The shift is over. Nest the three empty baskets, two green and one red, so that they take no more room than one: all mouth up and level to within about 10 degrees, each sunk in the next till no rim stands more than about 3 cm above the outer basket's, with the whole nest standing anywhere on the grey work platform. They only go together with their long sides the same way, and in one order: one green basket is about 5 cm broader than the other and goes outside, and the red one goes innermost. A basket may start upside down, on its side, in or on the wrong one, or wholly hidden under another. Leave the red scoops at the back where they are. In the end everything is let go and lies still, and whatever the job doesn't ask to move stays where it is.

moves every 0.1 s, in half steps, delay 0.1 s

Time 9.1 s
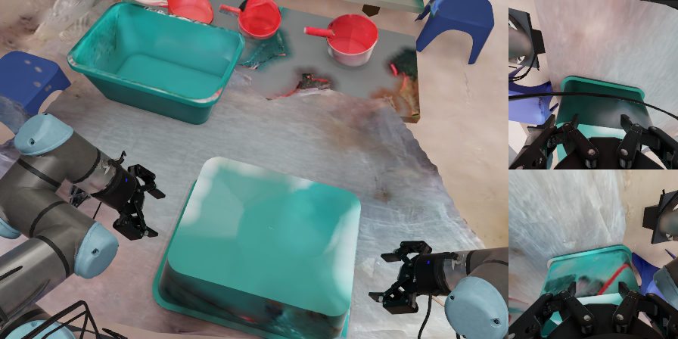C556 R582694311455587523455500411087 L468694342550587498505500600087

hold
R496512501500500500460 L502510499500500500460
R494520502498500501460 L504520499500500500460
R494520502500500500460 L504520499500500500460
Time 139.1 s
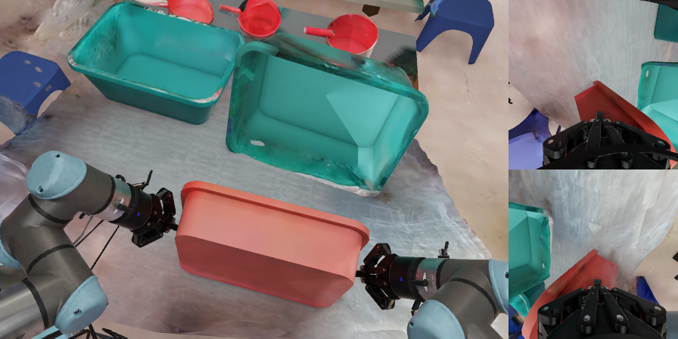C556 R572695313459585532503537407000 L477695336551585512545462581000

R496500493 L501500489496502499500
R495500491496500501500 L501498487
R495500491 L501498487
R495498491497500503500 L501498487496502499500
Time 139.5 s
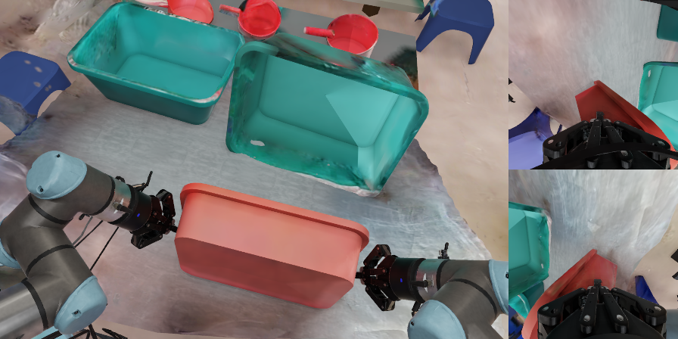C556 R572695313459586531503536407000 L477695335551585511545463581000

R495498491495500504500 L501498487
R495498491 L501498487
R496500493 L502496491
R496500495 L502496493
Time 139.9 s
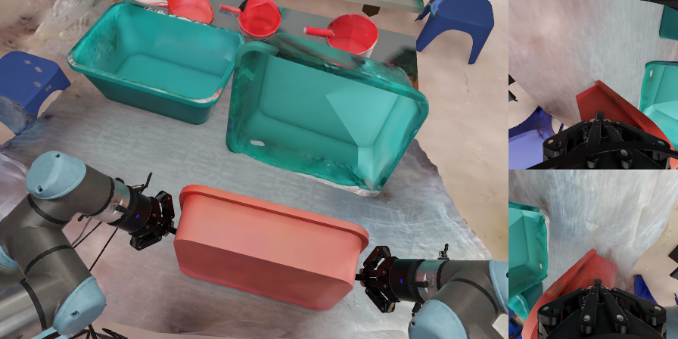C556 R571695312459586530503534406000 L476695334551586509545464582000

L503498495
L503498495
L503498495
L503498495
L503498495
L503498495
L503498497
L503498497
L503498497
L503498497
L503498497
L503498497
R498500499 L503498495498502501500
R497500497 L502500493
R496502495498500501500 L502500491496502501500
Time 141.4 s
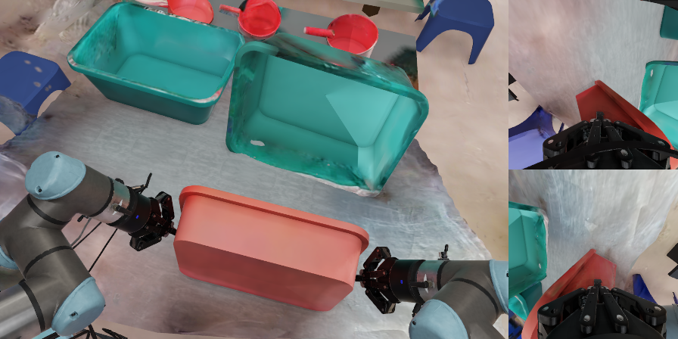C556 R571695311458586529503534406000 L476695334551586509546464582000

R496502493496500501500 L501500489
R495504491 L501500489
R495504491 L499502488496500499500
R495504491 L499500490
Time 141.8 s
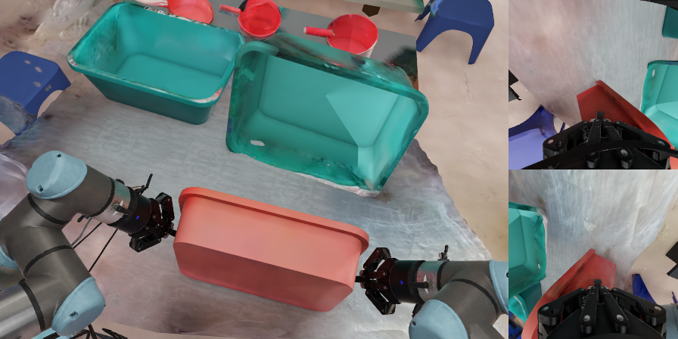C556 R571695310459586529503533406000 L476695333550586508546466582000

R495504491497498503500 L499502490
R495504491 L499502490
R495504491 L499502490496500499500
R495504491495500504500 L499502490
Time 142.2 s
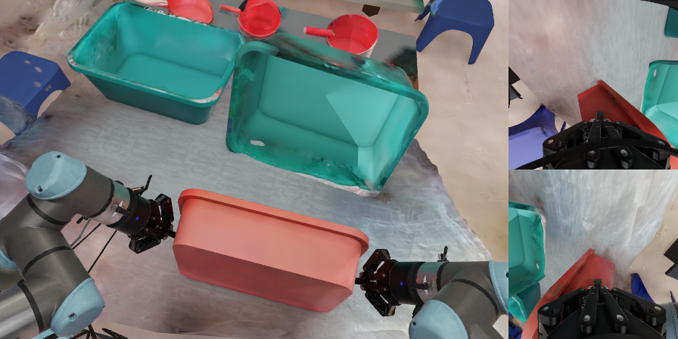C556 R571696310458587528503532405000 L476695332550586507546466582000

R496504493 L501502487
R496504493 L499502488
R496504493 L499502488496502499500
R496504493 L499502490
